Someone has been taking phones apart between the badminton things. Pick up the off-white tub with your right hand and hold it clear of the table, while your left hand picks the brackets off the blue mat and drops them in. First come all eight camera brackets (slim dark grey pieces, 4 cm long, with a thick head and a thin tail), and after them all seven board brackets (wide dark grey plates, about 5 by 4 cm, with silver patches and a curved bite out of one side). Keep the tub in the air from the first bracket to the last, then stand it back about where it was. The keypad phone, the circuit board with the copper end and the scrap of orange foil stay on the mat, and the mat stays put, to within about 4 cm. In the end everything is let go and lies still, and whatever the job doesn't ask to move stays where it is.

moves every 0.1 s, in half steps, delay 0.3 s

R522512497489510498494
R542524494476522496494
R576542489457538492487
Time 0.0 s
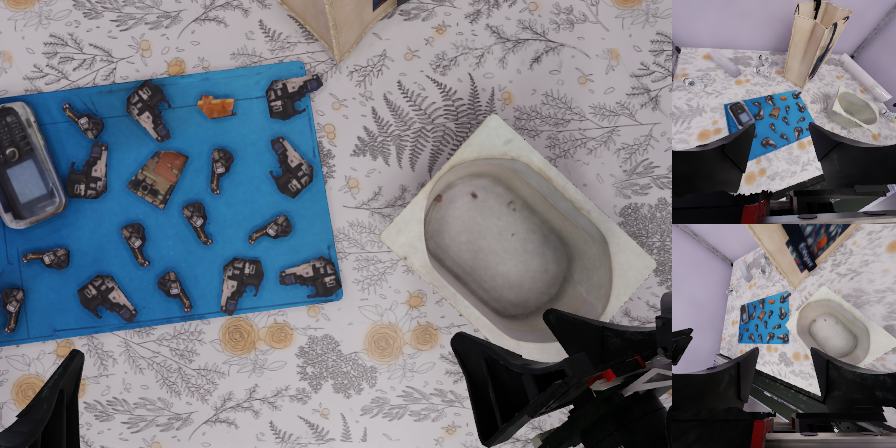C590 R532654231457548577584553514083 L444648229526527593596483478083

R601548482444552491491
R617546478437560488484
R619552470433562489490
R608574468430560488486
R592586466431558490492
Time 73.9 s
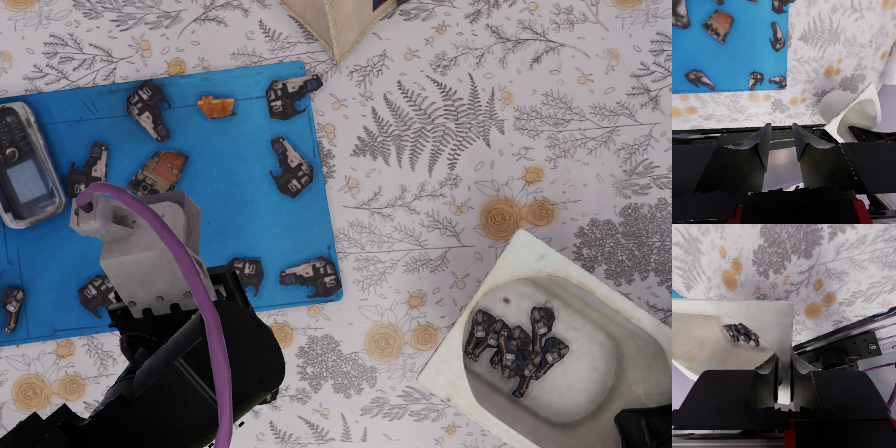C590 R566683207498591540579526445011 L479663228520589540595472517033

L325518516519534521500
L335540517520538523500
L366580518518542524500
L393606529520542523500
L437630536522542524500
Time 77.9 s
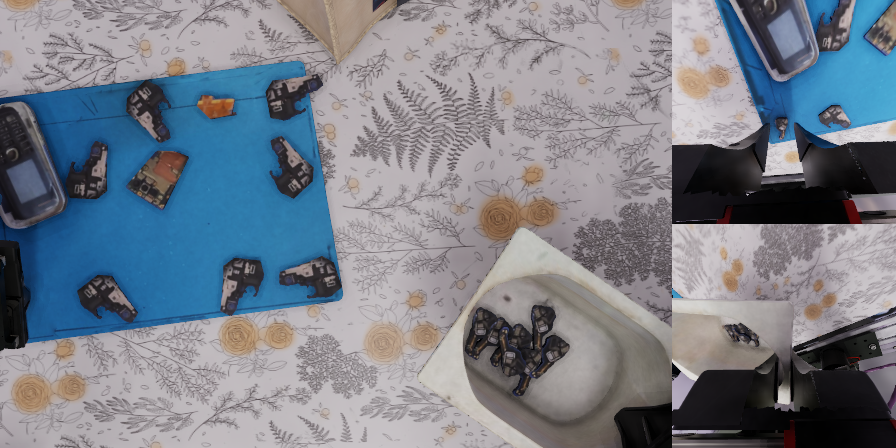C590 R566683207498591541579526445011 L420707232503592539600501490037

L501516497493502500462
L501516497494502499462
L496516498495502503475
L496514493495502503484
L496514493495502503484
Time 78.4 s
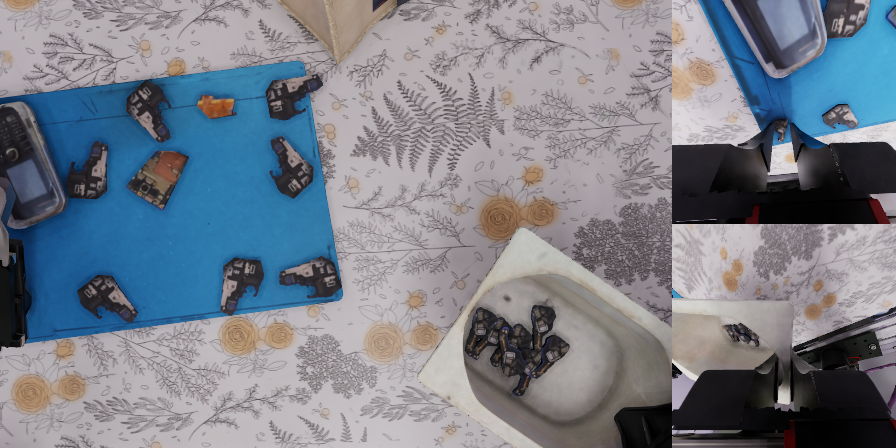C590 R566683207498591541579526445011 L420711230504595532599499489021

L496514493495502503484
L496514493
L496514493
L496514493
L496514493
L496514493
L496514493
L496514493
L496514493
L496514493
L496478493498504501490
L497442495502506499490
L497386495507508496490
L499330506516510492490
L510294515524512489490
L525294502522514486490
L565322482512518482490
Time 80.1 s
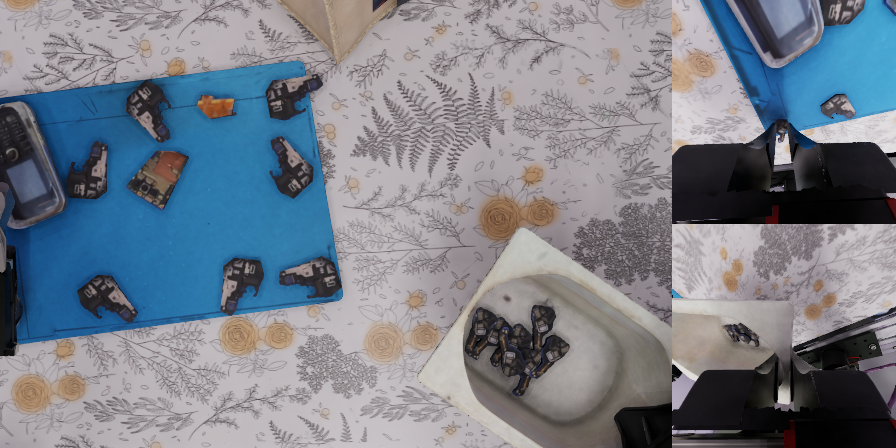C590 R566683207498591541579526445011 L420704229505595530599499487017

L596342471507520478490
L641376468505522478490
L664400470505516475490
L678436472504508476490
L676458481502500477490
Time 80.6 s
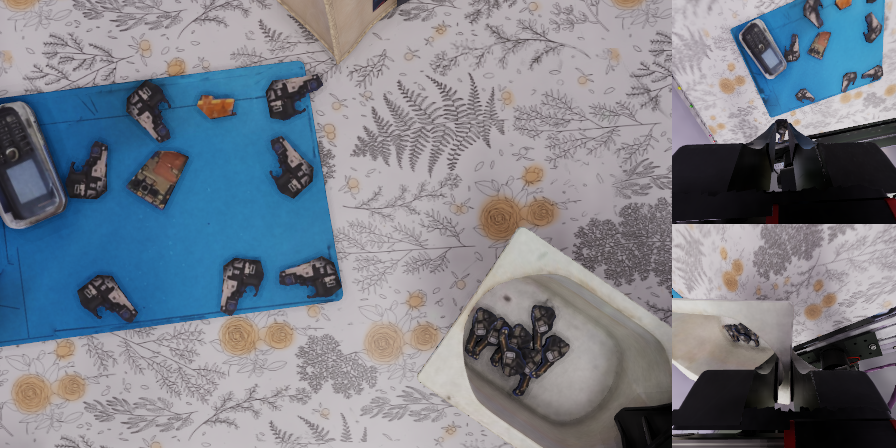C590 R566683207498591541579526445011 L430667232515589543597496474017

L675468494505494478490
L676468507509492477490
L683460517514490474490
L689454522517490472490
L694452524518492469490
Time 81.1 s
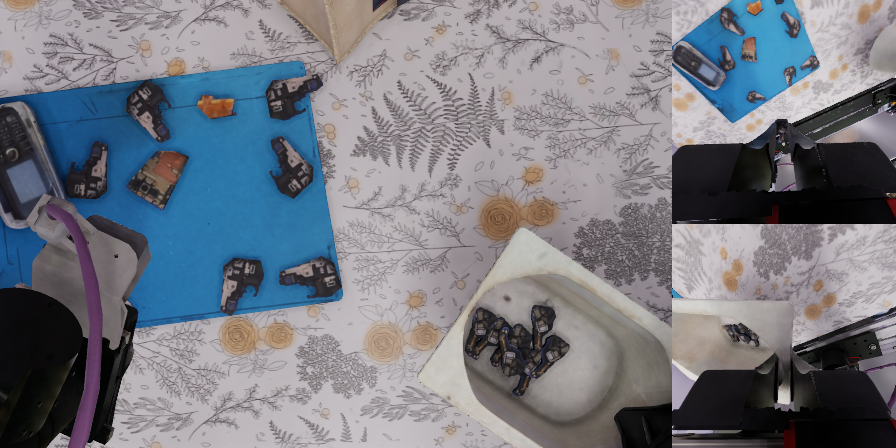C590 R566683207498591541579526445011 L462663225528590535591488460017

L696452523517494467490
L697450520516496466490
L697448517516498466490
L700446513516500466490
L700446510514502467490
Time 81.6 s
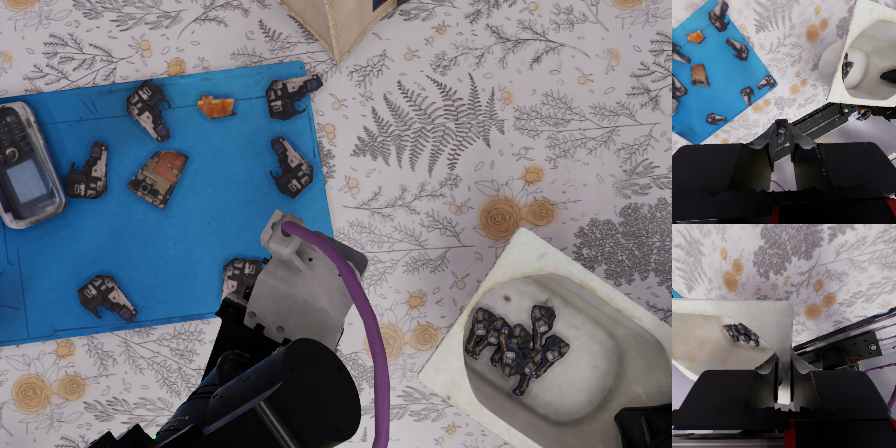C590 R566683207498591541579526445011 L496663223535587535588483455017

L681478511509502477490
L660512511504500488490
L601542508498498501490
L551558505495496510490
L514522503497494507517
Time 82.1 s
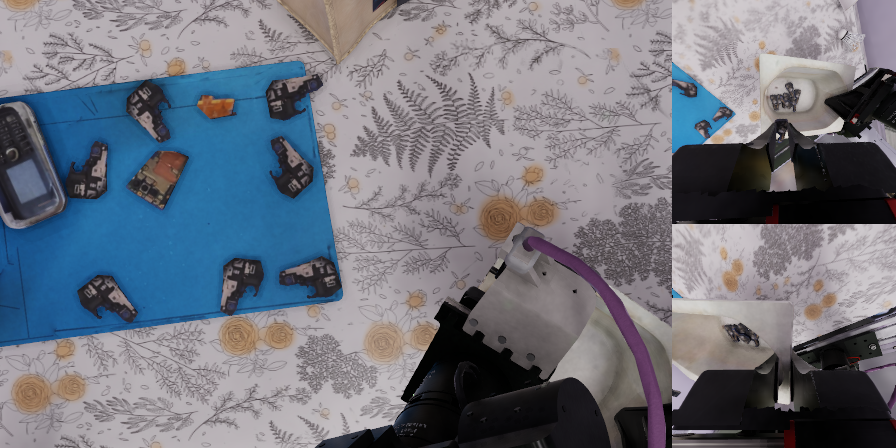C590 R566683207498591541579526445011 L536663224546581536582476448017

L503478505501494497517
L494414513510500482517
L481376519516506473500
L431362533519520478509
L385344544524534482509
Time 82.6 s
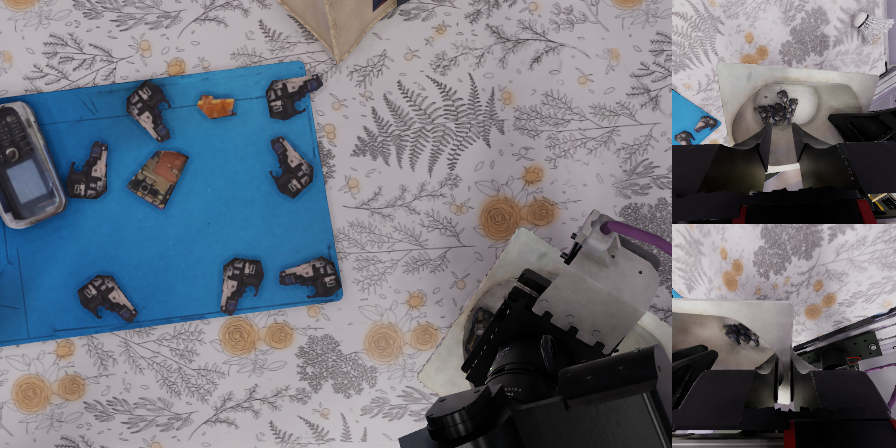C590 R566683207498591541579526445011 L541675223538587532584482449032

L347372559525546491515
L335414565525556502510
L352500551520562513513
L378564539516564521507
L424620523510558520506
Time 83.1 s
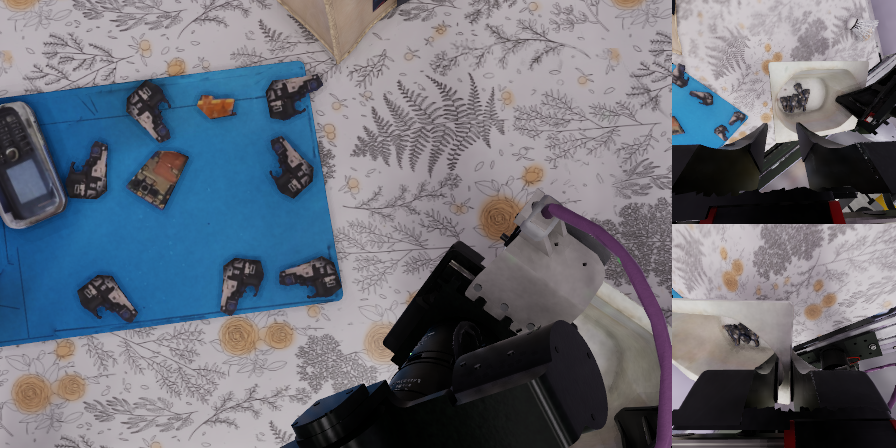C590 R566683207498591541579526445011 L523660230543584533577484439047

L467636519510552512500
L506636520512542500500
L525634524513534494500
L537614528513526491500
L539600530511520491500
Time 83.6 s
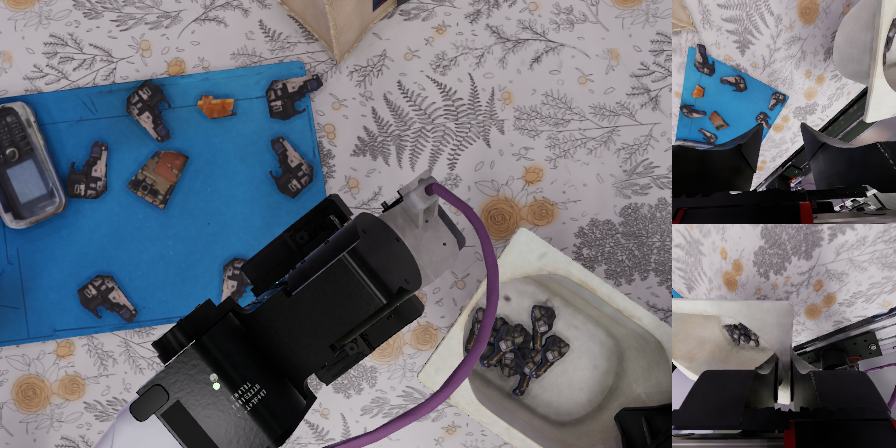C590 R566683207498591541579526445011 L498682234532592520559498419058

L537550528513514487500
L536508526512508482500
L534482523512506482500
L529478519509504485500
L523478514506504487500
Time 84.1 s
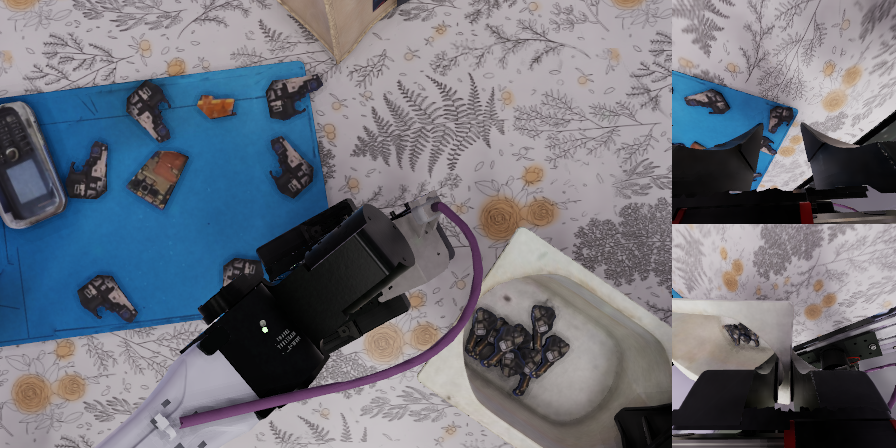C590 R566683207498591541579526445011 L498706235530594517548501412058

L519480511505504490500
L519480511505504490500
L519480511505504490500
L519480511505502490500
L519480511504502488500
L519480511504502488500
L519480511504502488500
L520480509504504488500
L520480509505504490500
L518480510505504490500
L515482509505502490500
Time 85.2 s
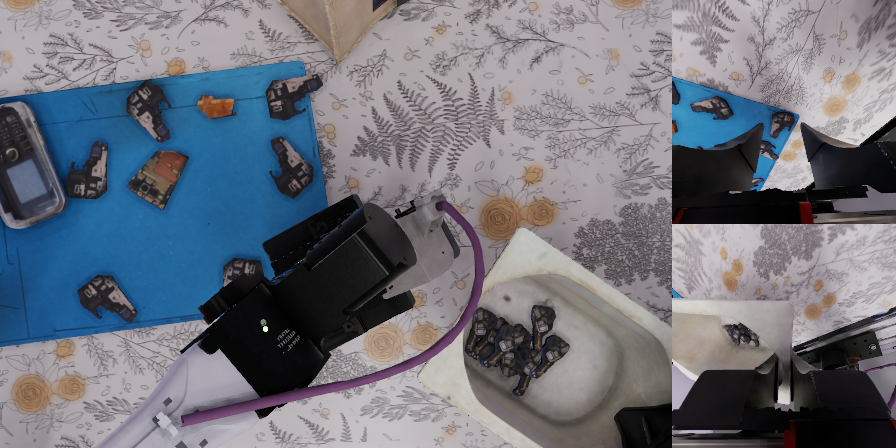C590 R566683207498591541579526445011 L499706236532593519547501412058

L515482509503502491500
L514482507503502491500
L513482506505502492500
L513482506505502492500
L513482506505502492500
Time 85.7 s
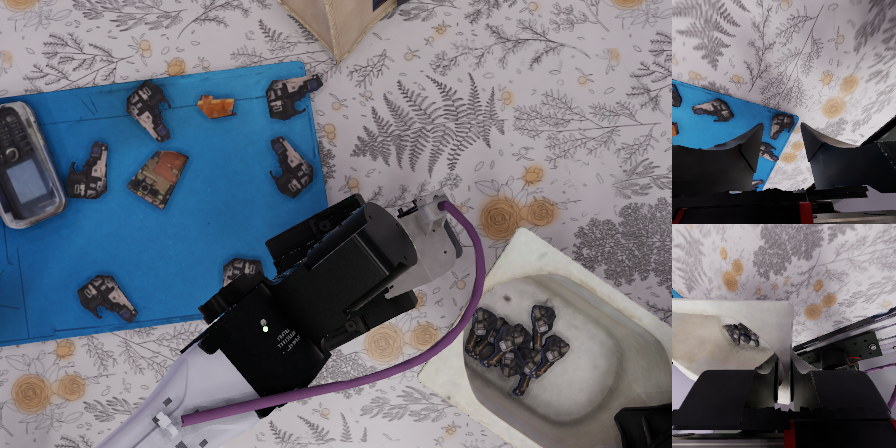C590 R566683207498591541579526445011 L500706236533592519547501412058

L511482510505502492500
L511482510505502492500
L512482507505502492500
L510484505503502493500
L510484505503502493500
L510484505503502493500
L510484505503502493500
L510484505503502493500
L510484505503502493500
L510484505503502493500
L510484505503502493500
L510484505503502493500
L510484505503502493500
L508484505504500495500
L506486506
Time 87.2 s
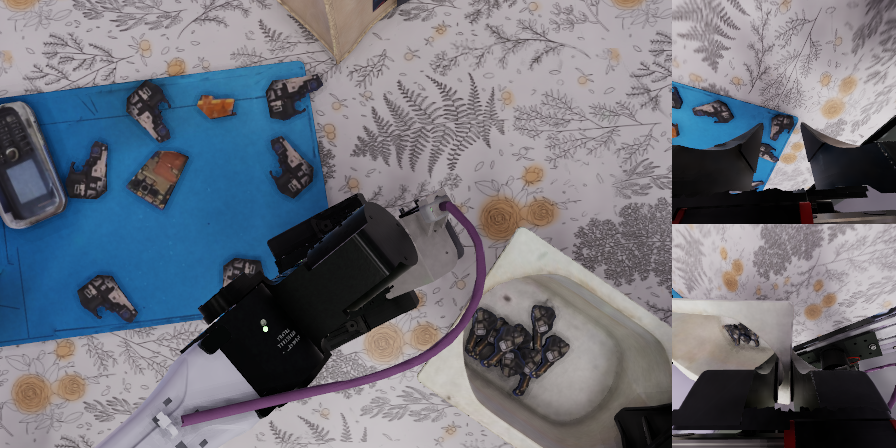C590 R566683207498591541579526445011 L500706236534592519546501411058

L505486504
L503486505
L503486505
L503486505
L488508496498500508500
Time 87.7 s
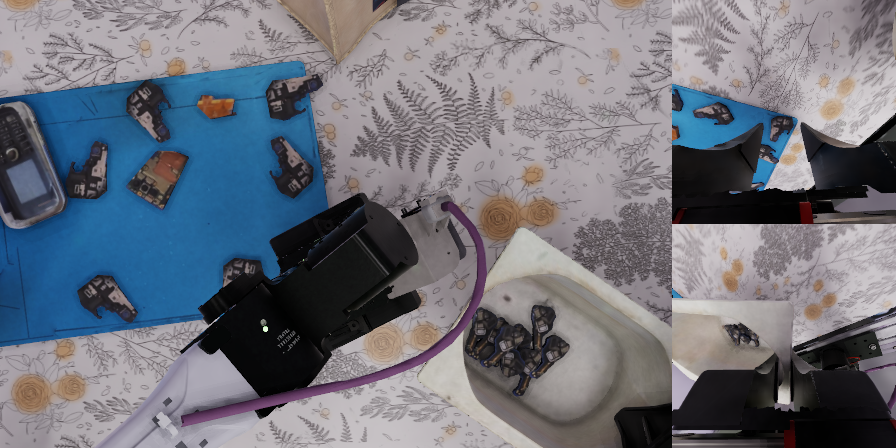C590 R566683207498591541579526445011 L501705237535592519546500411058

L473528489496500519500
L471538488494500523500
L468548487492500524500
L472552487491500523500
L476548489491500520500
L482534490494500516460
L484524494496500512460
L482524495497498514460
L482524498499498513464
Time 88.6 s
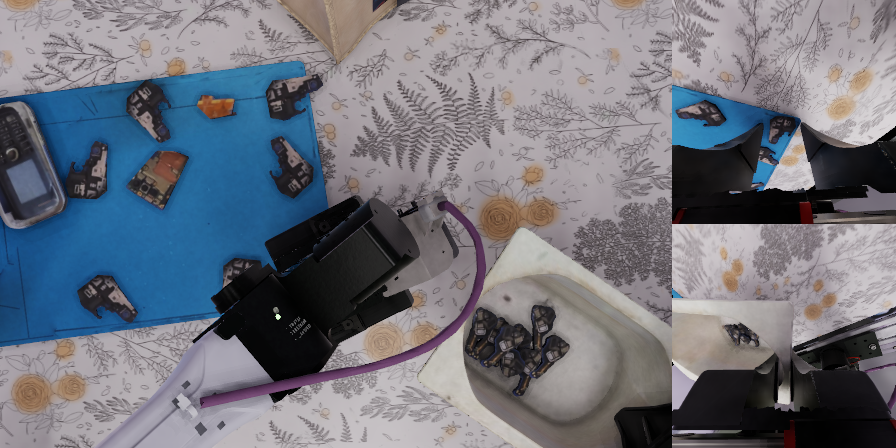C590 R566683207498591541579526445011 L499711235529594515545500411047

L482524498499498513463
L480524499499498513463
L484514501500498512490
L485506503501498509490
L485506503501498509490
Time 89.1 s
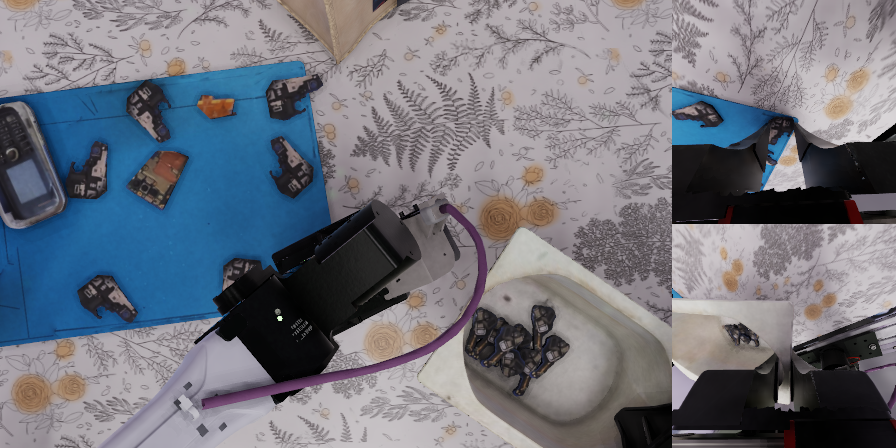C590 R566683207498591541579526445011 L499711235529595514545499411037

L485506503501498509490
L485508503501498509490
L487506502501498509490
L487506502501498509490
L487506502501498509490
L485506503501498509490
L485506503501498509490
L485506503501498509490
L487506502501498509490
L487506502501498509490
L487506502501498509490
L488506500500498507490
L490506499500498507490
L490508499499498506490
L490508499
L492506498
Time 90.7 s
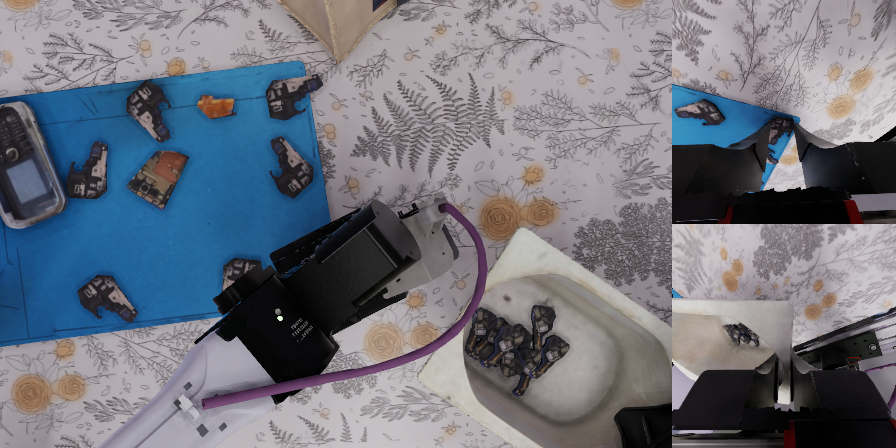C590 R566683207498591541579526445011 L498711235528595515545501411037

L492508498
L492508498
L492508498
L492506498
L492508498
L496462501502498499490
L500418500503498493490
L507352500505498485490
L518290502509498473490
L518258502509498470490
L507260493507496474490
L514290474496492476490
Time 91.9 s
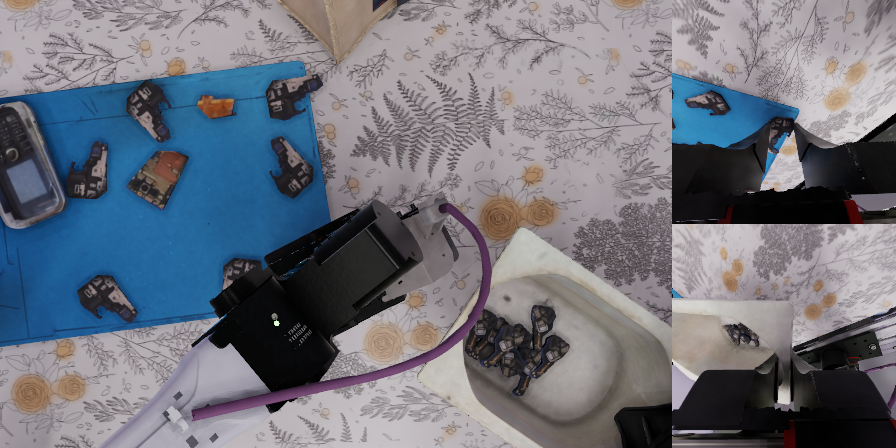C590 R566683207498591541579526445011 L498702235527595516546502411037

L526318459486488475490
L579366441477480465490
L628412433469472456490
L673476421460470450490
L694510424457466445490
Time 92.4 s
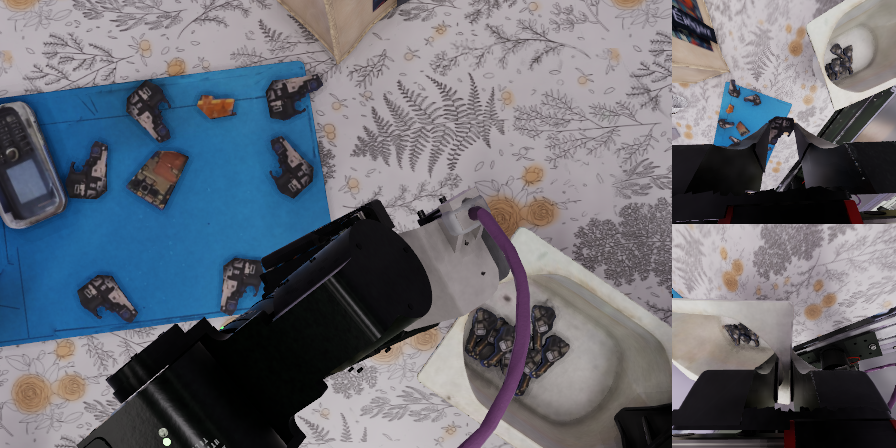C590 R566683207498591541579526445011 L504656239546584529549503413037

L684546445461464451490
L674568463468464459490
L625590483473472477490
L586602496478480493490
L547564505486486497514
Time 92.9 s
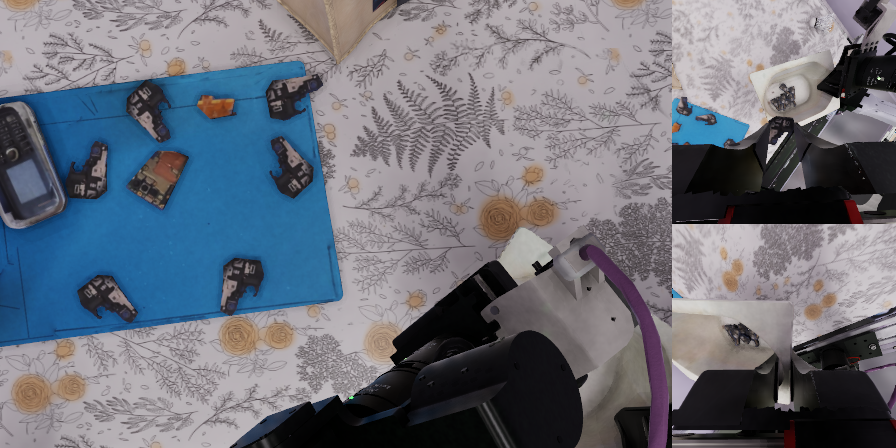C590 R566683207498591541579526445011 L534654224562575523560474424037

L530518506493490493513
L505458508501488483513
L485418514505484478500
L433408525507474481500
L381402534508464483500
